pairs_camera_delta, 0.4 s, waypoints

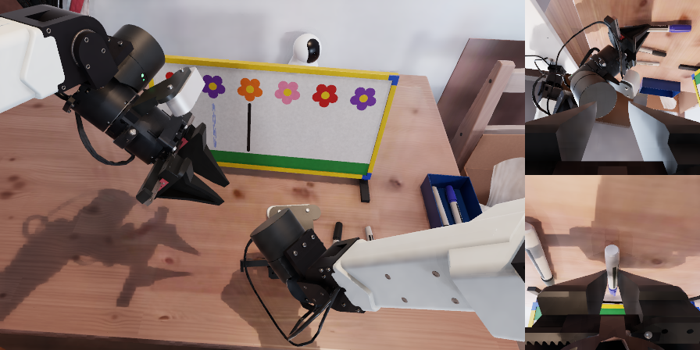R 47 133 637, -6 2 100, -100 4 -6, 12. L -58 18 467, 70 60 39, 12 -63 77, 33. Camera 586, 3 -65 -76

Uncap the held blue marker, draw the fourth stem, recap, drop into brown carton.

R: position x=+3 y=-25 z=-38 rotation rx=+1.5 ry=-9.4 rz=-6.4 grip=-12 | L: position x=+1 y=+2 z=+1 rotation rx=+0.1 ry=-0.1 rz=-0.1 grip=+1
